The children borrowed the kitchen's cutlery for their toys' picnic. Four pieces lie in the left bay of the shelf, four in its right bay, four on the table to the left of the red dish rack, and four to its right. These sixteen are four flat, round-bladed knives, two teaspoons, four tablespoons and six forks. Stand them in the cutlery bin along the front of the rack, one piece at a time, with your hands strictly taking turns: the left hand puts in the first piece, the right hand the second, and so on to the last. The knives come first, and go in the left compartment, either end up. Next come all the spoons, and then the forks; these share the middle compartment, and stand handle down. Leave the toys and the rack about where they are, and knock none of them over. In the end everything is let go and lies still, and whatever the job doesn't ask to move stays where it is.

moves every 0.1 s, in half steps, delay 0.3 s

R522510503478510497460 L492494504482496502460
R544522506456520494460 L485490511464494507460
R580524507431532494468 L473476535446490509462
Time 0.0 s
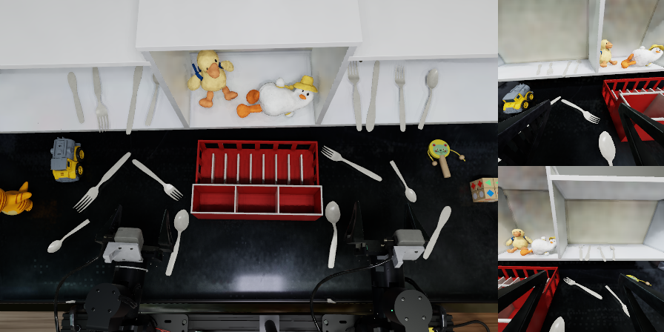C575 R559667279502501600600501498093 L441676277507511599600505492092

R601508509423540496485 L468460558437490510480
R615518509414540502493 L463470596433492510491
R619530511411538509500 L461476624434496508500
R629540511414536523500 L460492647442502504500
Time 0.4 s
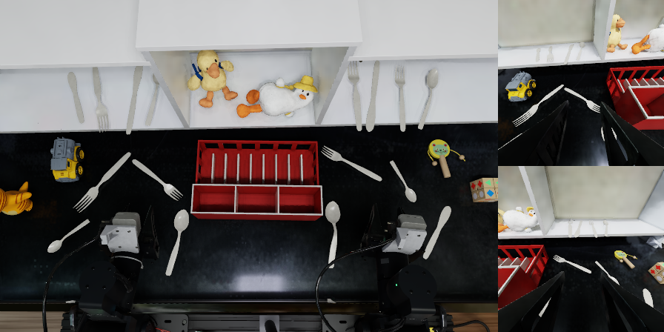C575 R570679279518544588598495482040 L437677281501545589600506496034

R634548514418536531500 L460502661450506499500
R630552516432532538500 L465502658466508496500
R627552519447528541500 L470508647476508493500
R605542521467520533500 L477508615486506493500
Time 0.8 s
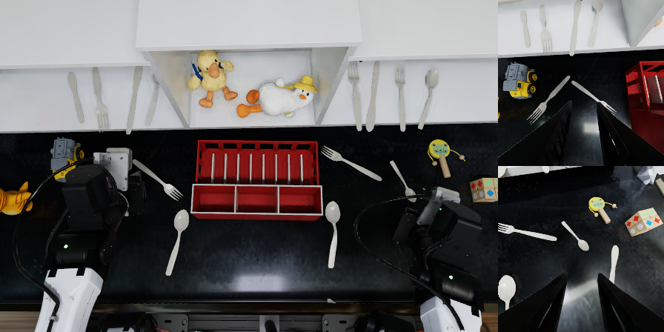C575 R591693276524590537592491461040 L429680303497579561600506498034

R586532523482514526500 L482508594491506492500
R551510521497506515500 L490500556496506495500
R533496523504500505500 L497492532502506497500
R517486521507498500500 L503488514504506498500
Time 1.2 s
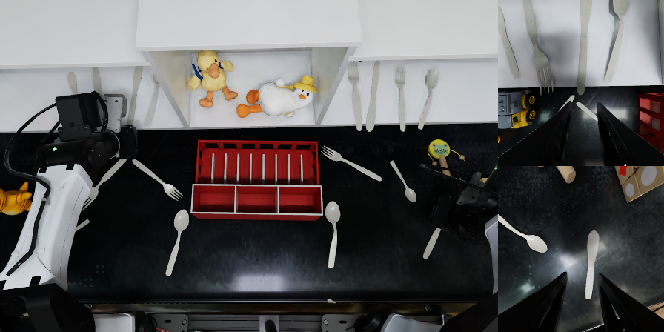C575 R608704275506600504585497448040 L424684323500588548600501498034

R515486520508498498500 L502488511504504501500
R515488517506498499500 L502488511
R513490516506498499500 L502488511
R513492513 L500490510
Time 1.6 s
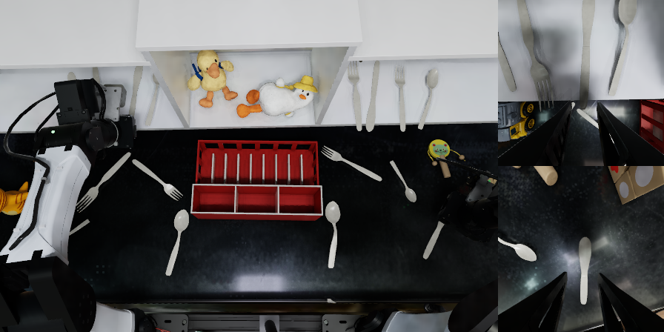C575 R610705276503600503585499447040 L424685326501588547600500497034

R507496505 L501494506
R505498503
hold
hold
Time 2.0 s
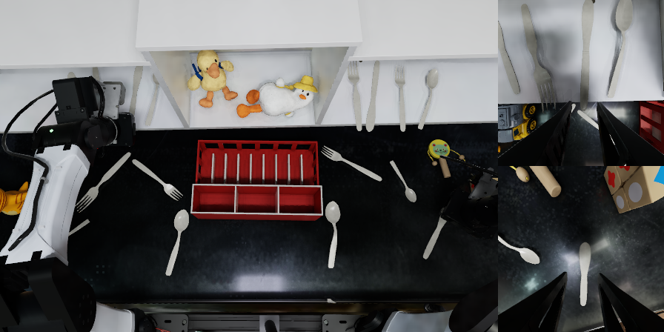C575 R611704278503600506585500448040 L424683327501587549600501496034

hold
hold
L501514516
L503528531
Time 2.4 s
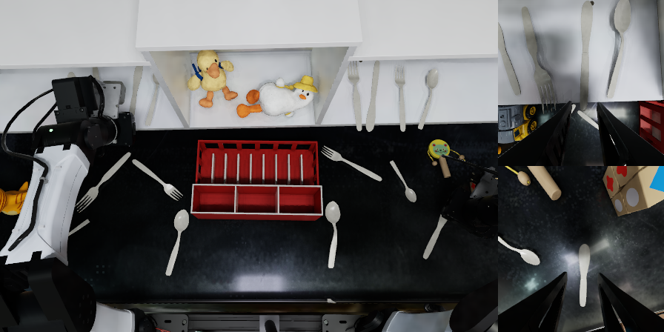C575 R612703278503600506585500448039 L424683327502587549600501495034

L503534538
L501530537
L504520529
L505516521
L506520509
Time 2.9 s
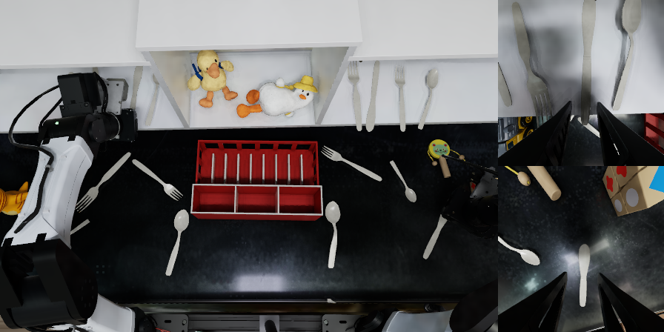C575 R612703278503600506585500448039 L423688332502588547600500495034

L508522503
L508522498
L508522496
L508522496
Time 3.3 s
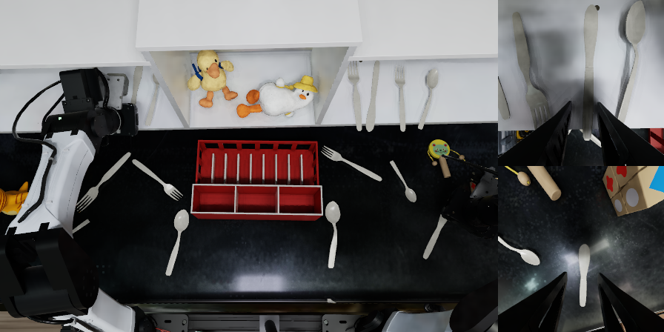C575 R612703278503600506585500448039 L423688335501586550600501495034

L508522496
L508522496497500498495
L507522493496500499495
L507522490496500499491
L503520488494498498491
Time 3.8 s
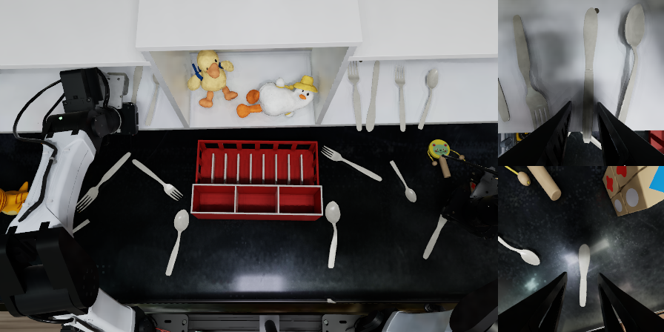C575 R612703278503600506585500448039 L423688336502586551600501495032

L502520487493498500491
L502520487493500500491
L502518487493500500491
L503518485494500498493
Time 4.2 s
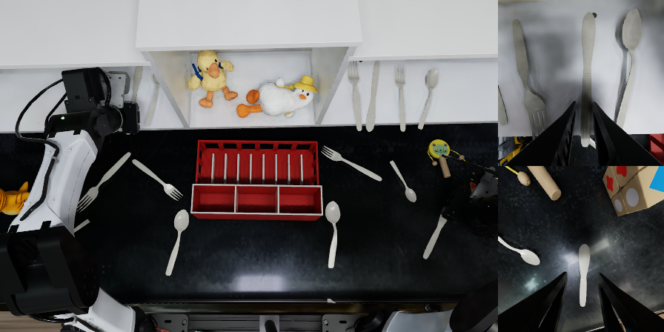C575 R612703278503600506585500448039 L423688336501585552600501495020

L504506481494500498494
L503494475494500498495
L501484460494500498495
L501474450494500498506
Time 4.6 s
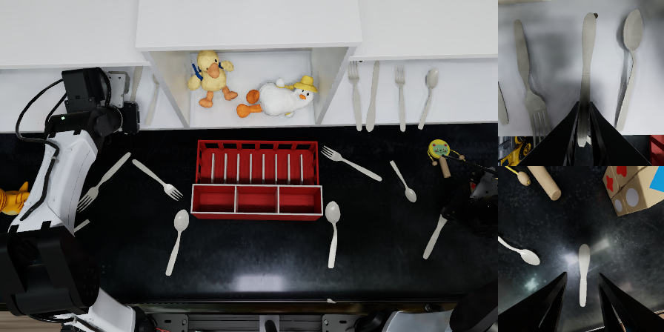C575 R612703278503600506585500448039 L423688336501585552600501496013

L499468446
L497464454
L495464472
L492464483507500500500
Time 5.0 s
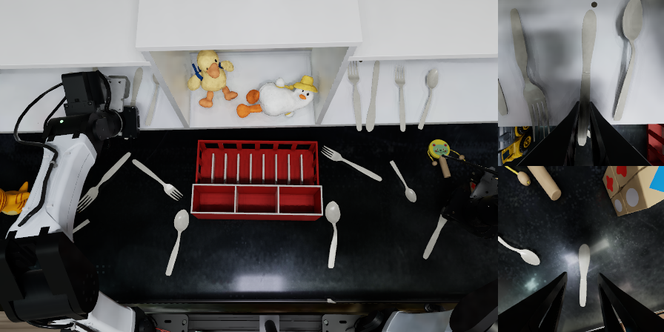C575 R612703278503600506585500448039 L424688331502588548600501496013

L492464490507500500500
L493464493507500500500
L493464495507500500500
L493464495507500500500
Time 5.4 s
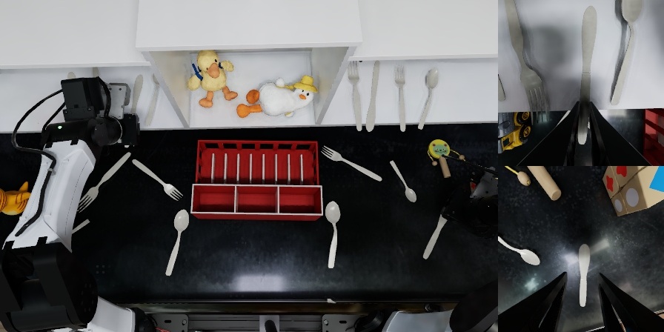C575 R612703278503600506585500448039 L424688328502589547600500496013

L495466497507502500500
L494468501509502501500
L494472505509502501500
L497482505506502502500
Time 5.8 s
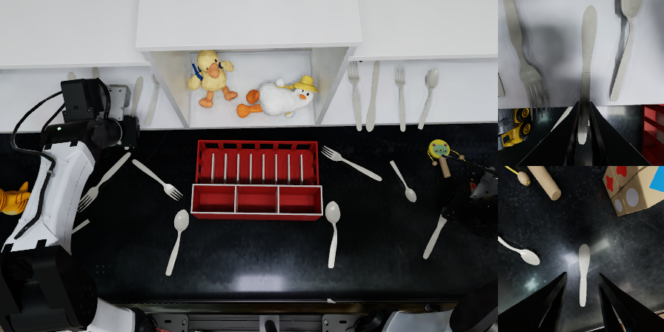C575 R612703278503600506585500448039 L425688326502589546600500496013

L499492504
L499496504
L499496504
L499498504
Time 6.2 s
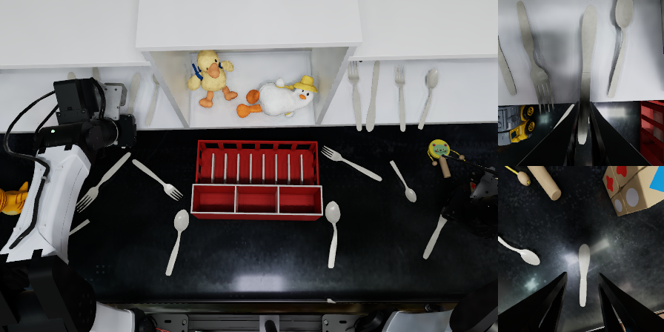C575 R612703278503600506585500448039 L424685327502588548600500495013

L499498504
L499498504
L499498504
hold
hold
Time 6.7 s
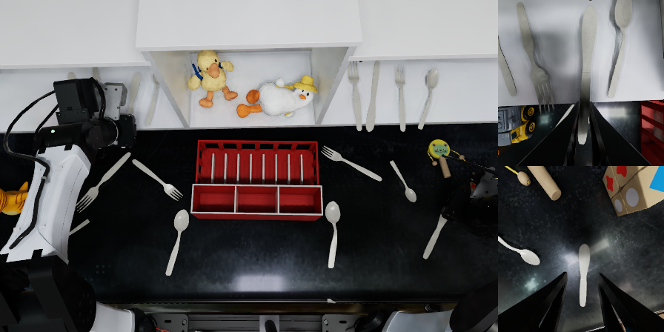C575 R612703278503600506585500448039 L424685327502587549600500495013

L498482474497502512500
L495466448495506525500
L499440417488524550500
L509424402484542569500
L523428409478566582500
L523438417472580587500
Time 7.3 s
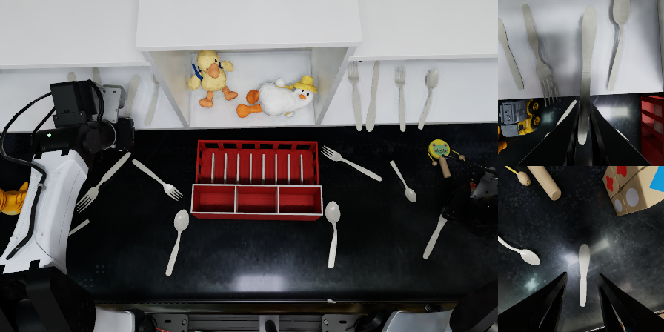C575 R612703278503600506585500448039 L424679320497588547599508491013

L524450429466590588500
L527446443467596587500
L539438461471600582500
L548432470473604578500
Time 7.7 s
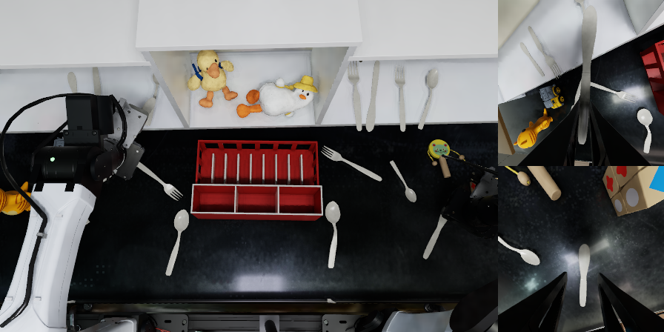C575 R612703278503600506585500448039 L431669304481590539579538451013

L559434477474606577500
L566436482477608576500
L575438486481608574500
L581440488482606575500
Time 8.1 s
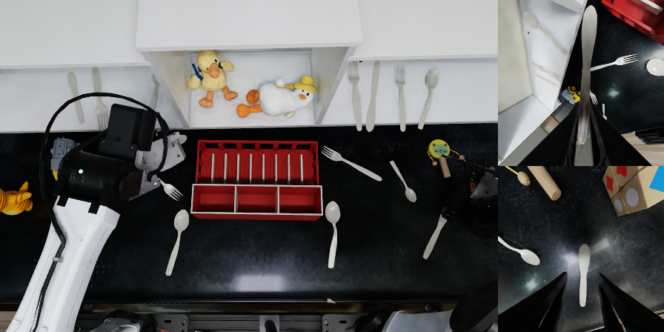C575 R612703278503600506585500448039 L441661297470587538523546414013

L584448487483604578500
L586458488483604581500
L577478490485592579500
L571492493486582577500
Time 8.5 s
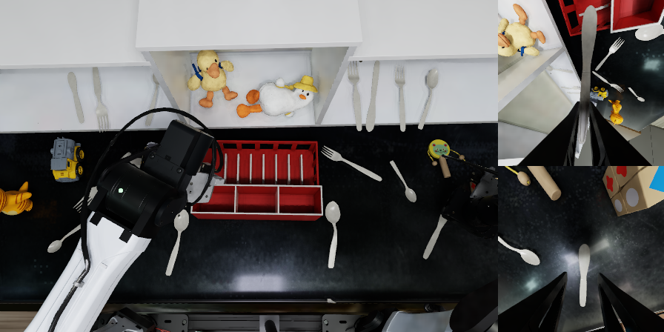C575 R612703278503600506585500448039 L457652293469581550457535417013

L547522496490560564500
L531544497494544552500
L508576498496524538500
L496594492495512528500
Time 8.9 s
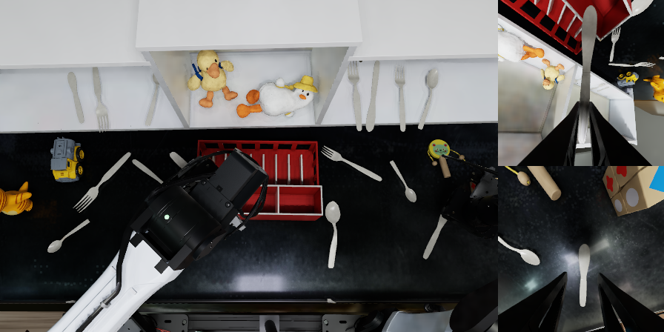C575 R612703278503600506585500448039 L471649290471575560417511446013

L487596491498506520500
L485592487500502514500
L485580487501502513500
L486572488501502513500
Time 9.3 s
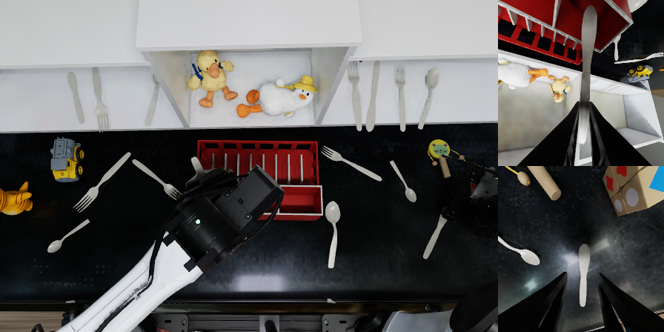C575 R612703278503600506585500448039 L473664291469573561411500454013

L488544489502502511500
L490520490502500511500
L492504494502500511500
L495500497503500509500
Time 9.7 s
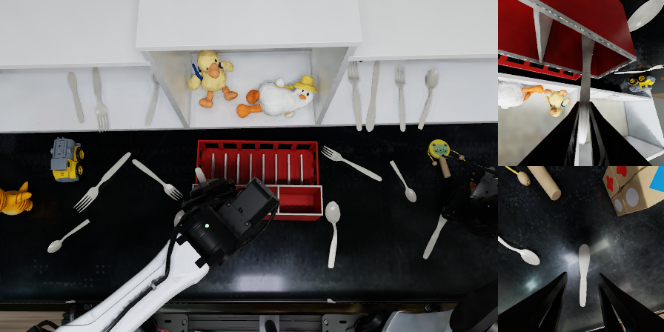C575 R612703278503600506585500448039 L471677289468573560411499455013

L495500497503500509500
L495502497503500509500
L492502497502500508500
L492504497501498506500
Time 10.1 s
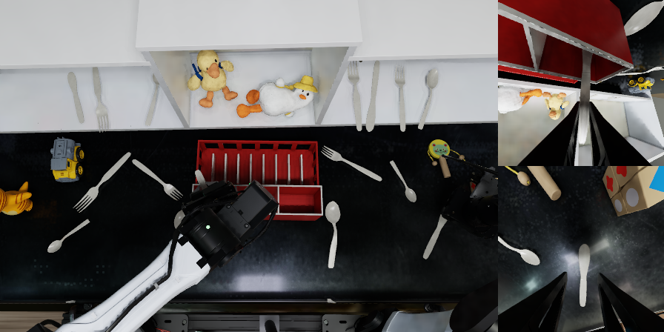C575 R612703278503600506585500448039 L471677289468573561411498455013

L495506497
L497504498
L498504499
L500504500
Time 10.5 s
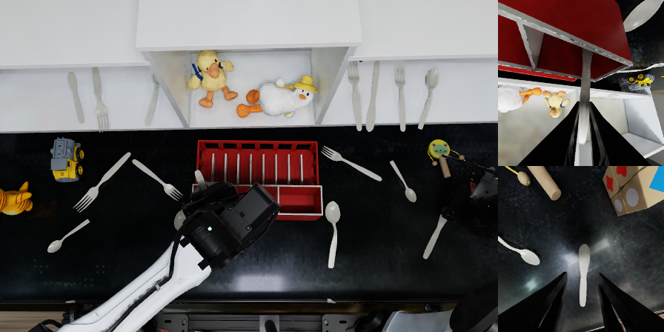C575 R612703278503600506585500448039 L471676289466571562411497455013

L501504498
L500504500
hold
hold
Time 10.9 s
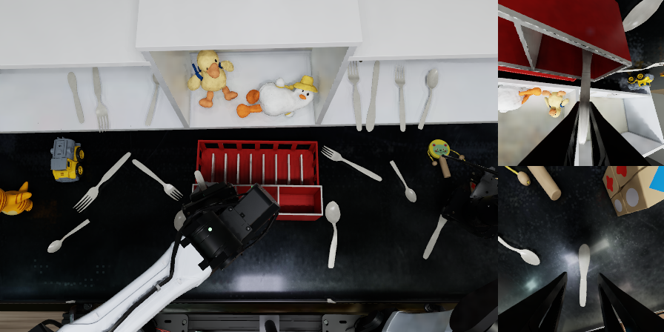C575 R612703278503600506585500448039 L471676289466570562411497455013

L500504500
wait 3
R507502505 L500502500499500502516
R512504511 L501502498499502502516
R512518508501500498500 L505480489500502500509
R507530505 L512458479
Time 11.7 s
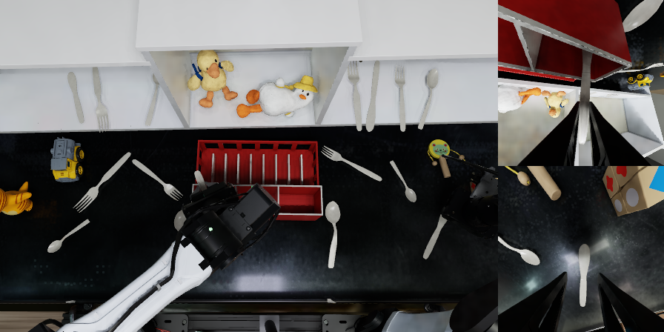C575 R612704278503600506585500448039 L471677289466570562411496455019

R501540498 L528422470505498486500
R490552486 L545386473513494467500
R483552479495498504500 L526380491525470439500
R483546479494498505500 L500384507532446415500
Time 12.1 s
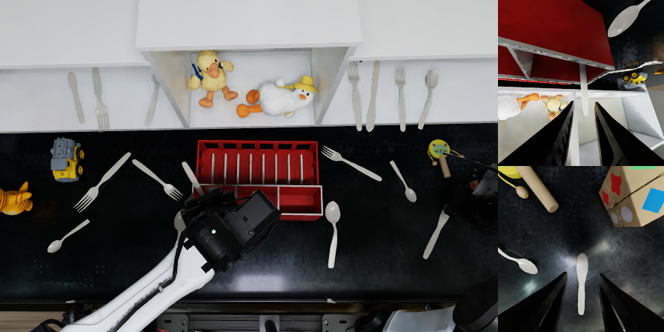C575 R615706281506599509585500447039 L470675284462572558411489456028

R485534483495498504500 L458416529532422411505
R489528485 L428444545528406413505
R487522484 L409474551527400419500
R487520484 L408484556529398423500
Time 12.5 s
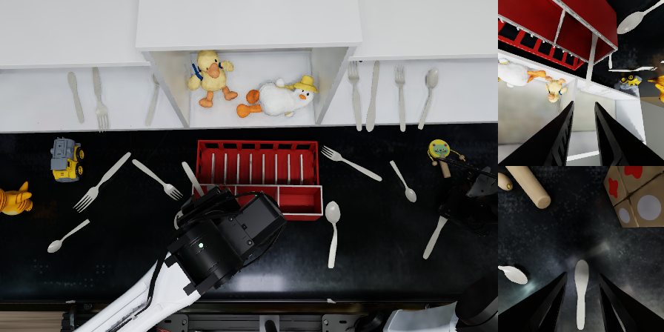C575 R614711281505600508585500447039 L470659284471574561423520439030

R489518485495498504495 L408492556535396424500
R489516485495498504495 L407500558537396426500
R489516485496498502491 L409514559537396426500
R489514488498498503491 L408530556534398426500
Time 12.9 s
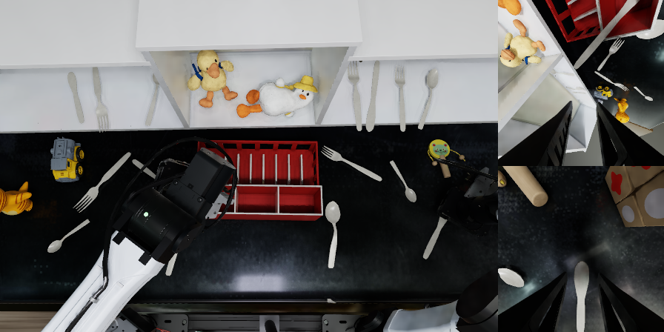C575 R614712280505600508585500447037 L452659293464577552477547414032

R489512488498498503491 L410544557533400423500
R487512487495498504491 L411550553533402423500
R489512485495498504491 L411556553534404422500
R490512486495498504491 L409558554537404421500
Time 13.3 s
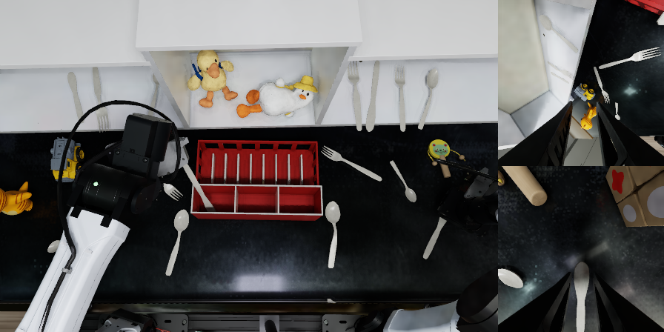C575 R614712280505599509585500448025 L433663303462580546542559432032

R492496490495498504491 L409558559541406419500
R495482494495500504495 L405556564544408418500
R498462499498500503495 L412552571542418425500
R507444507501500498495 L420546581541428429500
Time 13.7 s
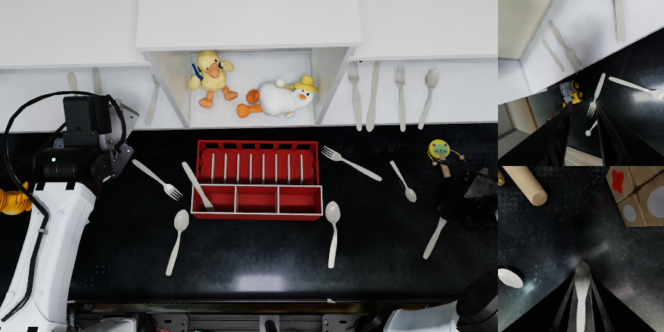C575 R614712280505599509585500448019 L414672312467584543586546478032

R516434519507500493506 L445524584538446444500
R522430525511500491500 L459500584536460459500
R522438525512500489500 L480478561528478473500
R520450524512500489500 L492470543521490483500
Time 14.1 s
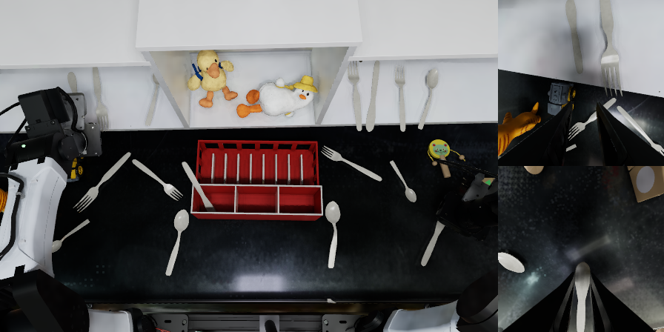C575 R611710277499600502585501448019 L398685321475586545596516524032

R517460521511500491500 L495468528516496491500
R515462520511500491500 L494468527515498496500
R515462520510498492500 L493472524512500496500
R515462517510500492500 L493472524511500498500
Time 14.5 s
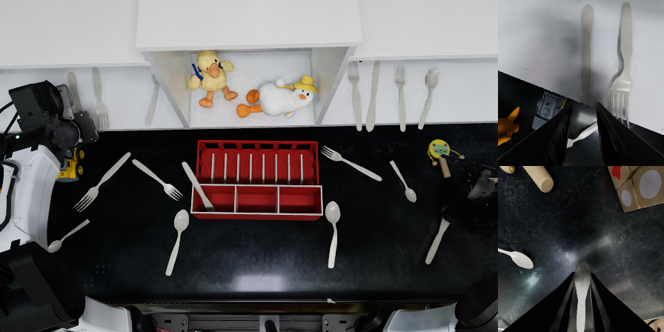C575 R612707277500600503585501448019 L396686326478585548594504534032

R515468517508500491500 L494476520510500500500
R509480511506500495500 L496488509506500499500
R504494505 L498496503
hold
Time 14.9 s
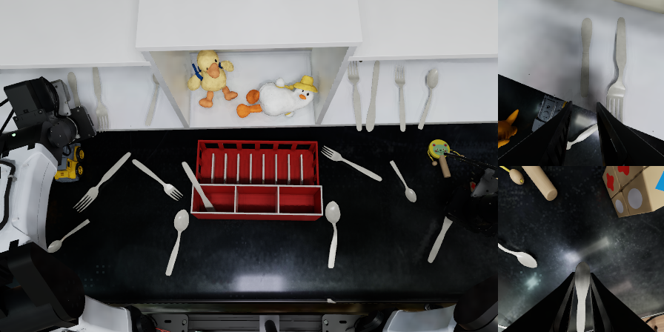C575 R613703279503600506585501448019 L396682329479583552594502535032

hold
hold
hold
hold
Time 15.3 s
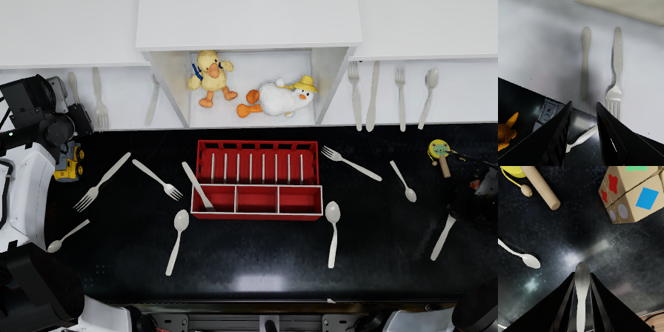C575 R614702280504600507585500448019 L395682329479582553594501535032

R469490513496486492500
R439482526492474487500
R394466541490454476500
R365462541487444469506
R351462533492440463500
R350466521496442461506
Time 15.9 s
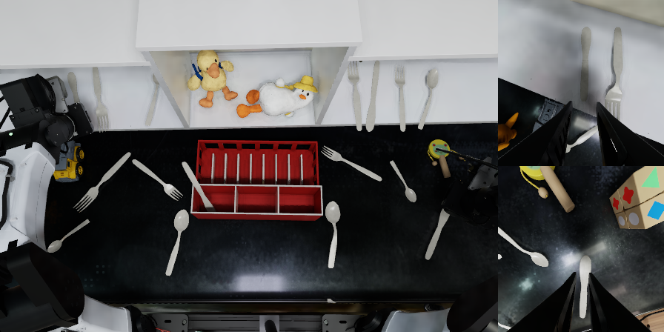C575 R606698285509599507591495460015 L395682330479582553594501535032

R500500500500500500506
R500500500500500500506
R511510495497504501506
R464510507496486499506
